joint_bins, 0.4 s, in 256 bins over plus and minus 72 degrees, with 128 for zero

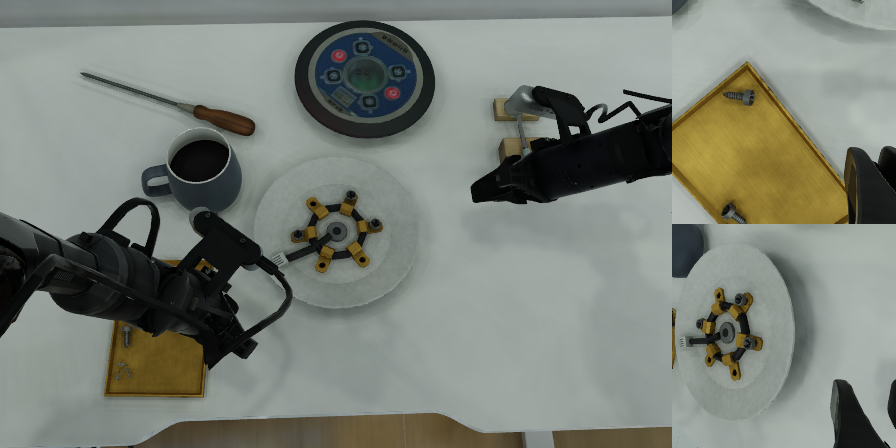R joints -4 136 -65 73 42 -81, 389 -184 88, 16 64 -76, 27 -76 -59, 26. L joints -31 114 -36 -5 0 14, 252 138 87, 19 -17 -97, -66 -75 0, 12. Camera 8 34 863, 41 -4 -91, -5 -100 2

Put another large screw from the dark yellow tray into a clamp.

128 128 128 128 128 128 67 120 135 129 113 100 114 11
